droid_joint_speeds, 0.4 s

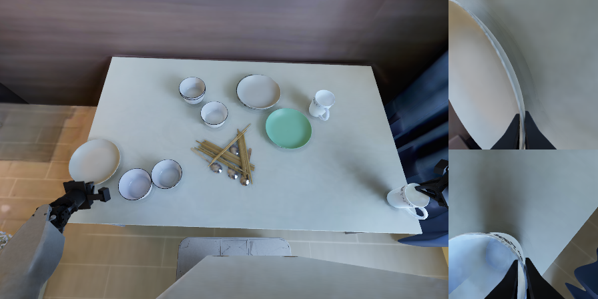R joints 24 -35 -31 84 16 -17 74, 340 -620 99, 33 32 -89, 62 -79 -6, 7. L joints -36 37 12 -93 -50 -4 23, 359 546 27, 64 4 -76, -76 -5 -65, 5. Torso joints -442. Base. Head 0 67. Camera 159 60 841, 39 -1 -92, 1 -100 1

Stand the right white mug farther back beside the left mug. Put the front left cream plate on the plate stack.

[0.01, 0.00, -0.01, 0.03, 0.00, -0.03, 0.01, 1.00, -0.07, 0.00, 0.07, -0.17, 0.03, 0.04, 0.14, 1.00, 0.000, 0.000, 0.000, 0.000, 0.00, 0.00]
